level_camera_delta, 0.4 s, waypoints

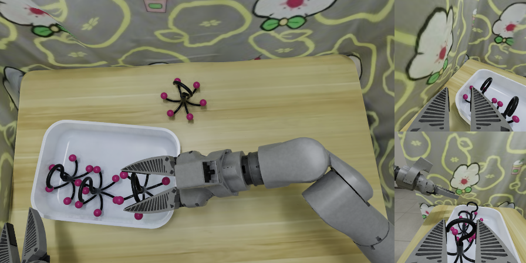R -134 577 16, -91 39 -12, -13 0 99, 67. L -374 624 -52, -42 51 75, 84 -9 53, 50. Camera 777, 0 97 23, 100 0 0

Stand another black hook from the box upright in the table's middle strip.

R506490506501504500460 L500500501499501500501
